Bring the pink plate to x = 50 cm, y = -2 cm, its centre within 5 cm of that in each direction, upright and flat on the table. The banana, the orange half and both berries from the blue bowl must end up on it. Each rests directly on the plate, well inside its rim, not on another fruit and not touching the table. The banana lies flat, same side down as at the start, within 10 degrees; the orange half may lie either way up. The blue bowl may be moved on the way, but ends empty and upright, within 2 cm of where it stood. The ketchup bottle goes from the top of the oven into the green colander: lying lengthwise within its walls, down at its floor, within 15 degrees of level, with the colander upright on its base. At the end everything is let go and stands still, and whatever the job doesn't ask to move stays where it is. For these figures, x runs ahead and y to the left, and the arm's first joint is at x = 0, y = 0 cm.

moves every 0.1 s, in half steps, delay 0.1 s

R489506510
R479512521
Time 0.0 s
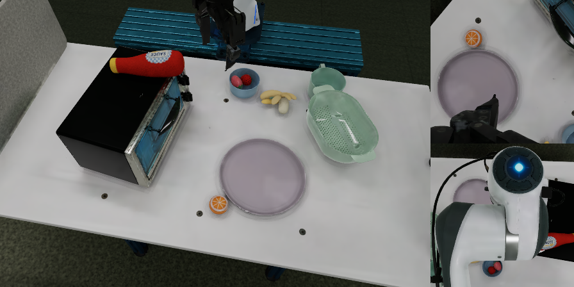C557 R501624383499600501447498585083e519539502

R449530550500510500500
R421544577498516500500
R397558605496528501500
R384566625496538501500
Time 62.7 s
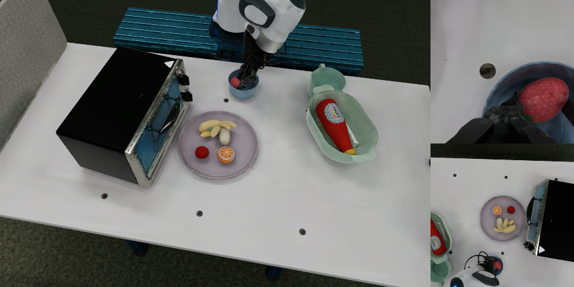C557 R520725460463592509506492600041e529545487

R505504509
R505504509
R505504509
R505504509
R505504509
R505504509
R505504509
R505504509
R505504509
R505504509
R505504507
R505504507
R505504507
R505488507
R505472507
R505428507
R503388504
R514362472498498500490
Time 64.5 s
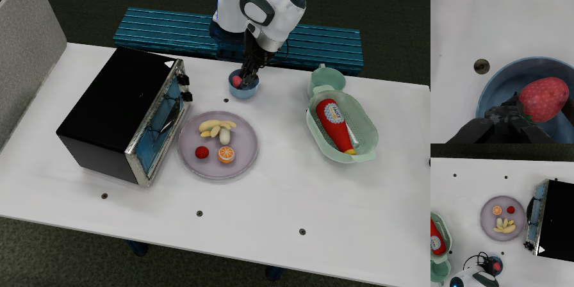C557 R522723461465593512507490599041e529544491

R526350443496498501490
R555368411493502495490
R580392389495506491490
R584416364496510486490
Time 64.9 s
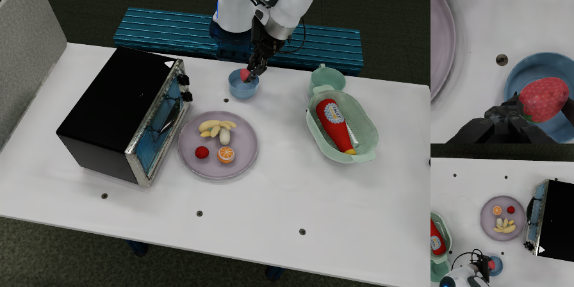C557 R529707452469595510509493599041e526538508

R578434348498512484490
R535444335497514482490
R494452329499514482490
R438464334499516482490
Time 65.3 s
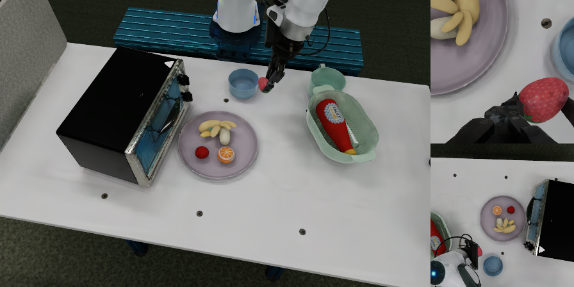C557 R541697429480598505516498599041e527538507

R401472341499516482490
R392518353499516480490
R401560357497514478490
R432614389495510481490
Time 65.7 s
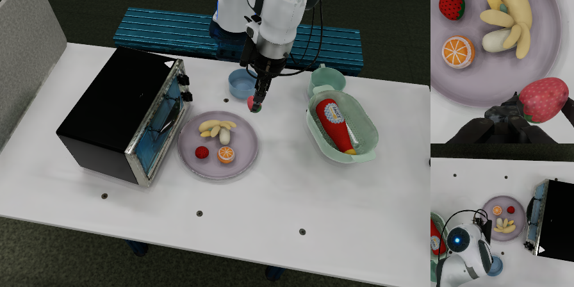C557 R528695406491600503525500597041e526542495

R455654418496508484490
R482652450498504488490
R501634467501502492490
R512588476501498494490
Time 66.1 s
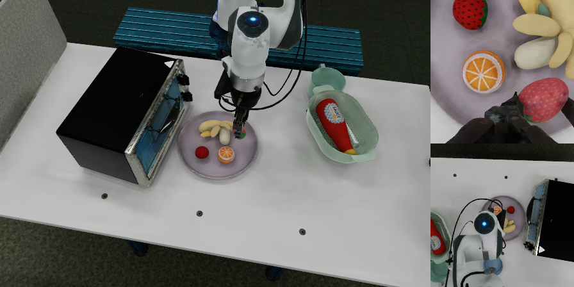C557 R519716397497600500531500595041e525551477

R515548479499498494490
R514514484499498494490
R513494490499498494490
R511490494499498494490
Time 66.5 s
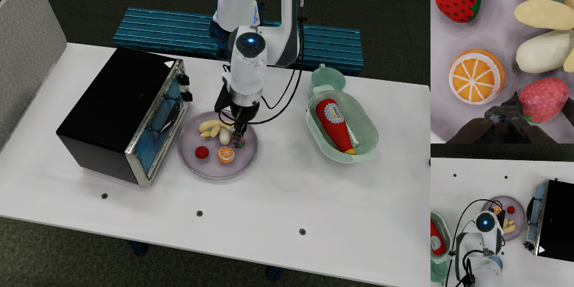C557 R519726397498600501531500595041e525558468

R512490496499498494490
R510490498499498494521
R510490498499498494521
R510490498499498494521
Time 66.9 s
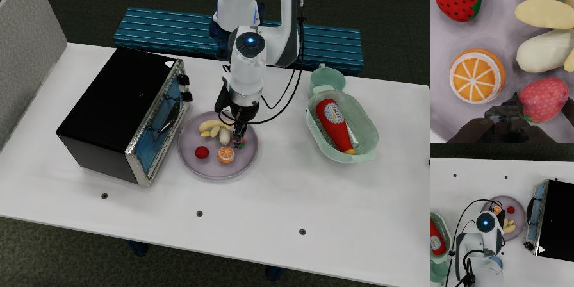C557 R519726396498600500531501595044e525558468

R510488498501498496515
R510488497501498496507
R507488495
R505488495
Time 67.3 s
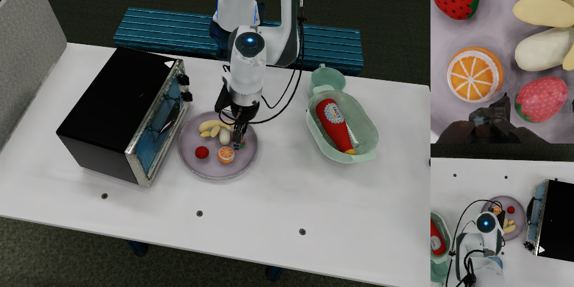C557 R520726397499600500531500595062e525558468

R504488497
R502490500
R503492504
R503494506
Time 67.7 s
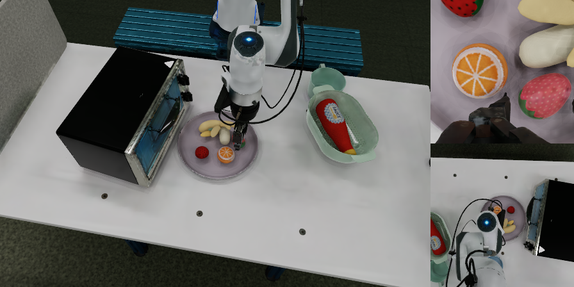C557 R520725396500600500530500595062e524558469

R501498504
hold
hold
hold
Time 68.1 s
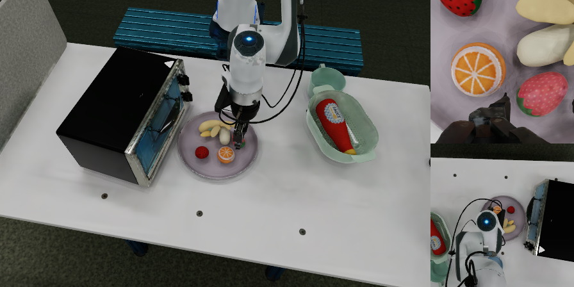C557 R520724396500600501530499595062e524557469

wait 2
R500490500
R500478500
R500444500
R498412500
R486374500498500500522
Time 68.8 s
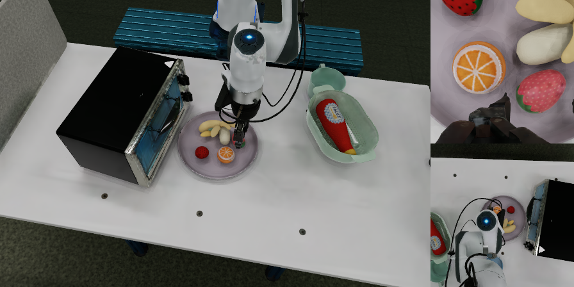C557 R521721396501600501530499595062e524555472

R474348502498500502522
R461348508499500504519
R453360513499500504511
R456400515
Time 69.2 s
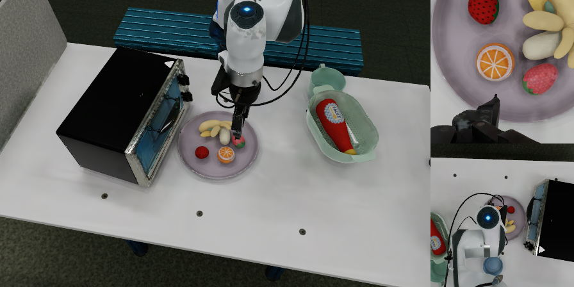C557 R519701393502600500530499595082e523547483

R462434516
R472472516
R480494513501498506500
R483504511501496506500
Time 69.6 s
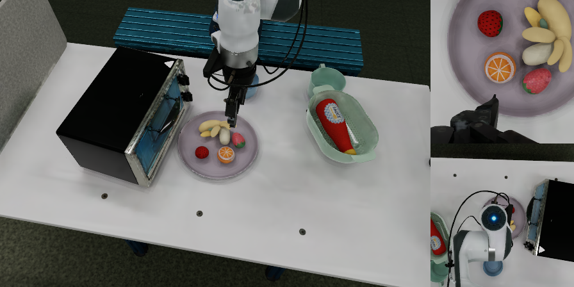C557 R515689394503600499532500595083e521543492

R485506508501496506500
R485504506501498506500
R485504506
R489504506
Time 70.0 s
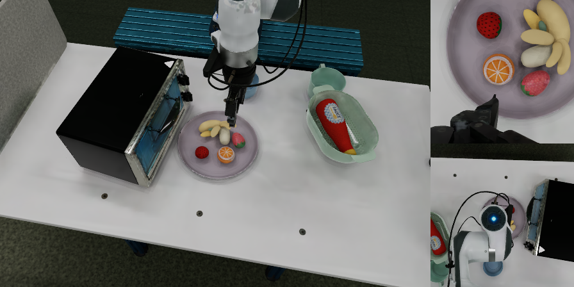C557 R515689394502600500530500595083e521543492

R492502503
hold
hold
hold
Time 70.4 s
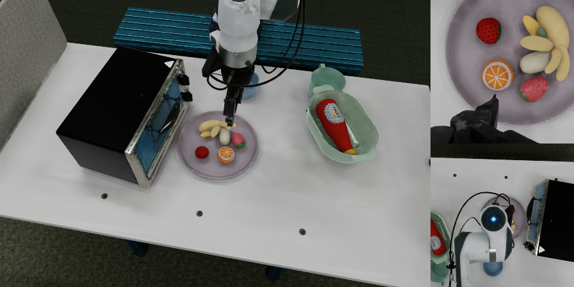C557 R513690395500600501530499596083e521543492

hold
hold
R502498498
hold
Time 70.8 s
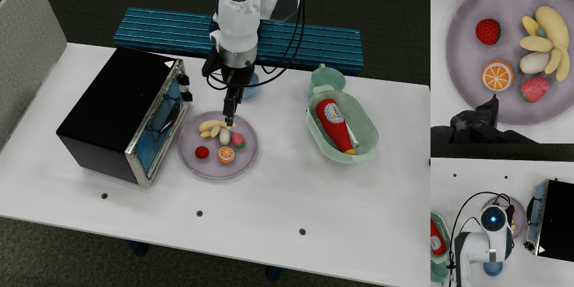C557 R513690395500600501530499595083e521543492

hold
hold
hold
hold
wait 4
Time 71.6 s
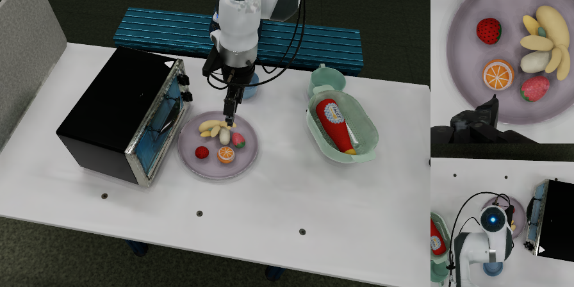C557 R513690395500600500531500595083e521542492

hold
hold
hold
hold
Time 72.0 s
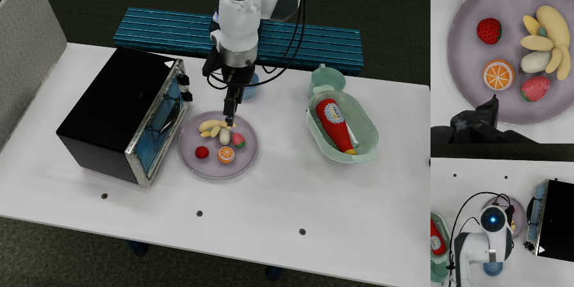C557 R513690395500600500531500595083e521542492

hold
hold
hold
hold
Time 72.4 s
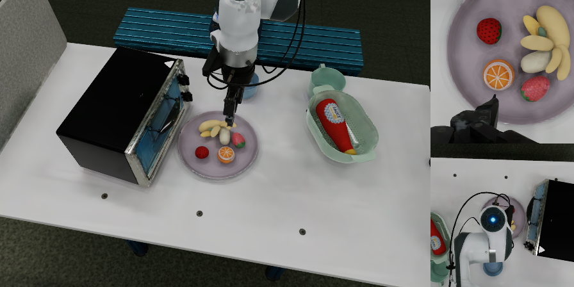C557 R513690395500600500531500595083e521542492

done
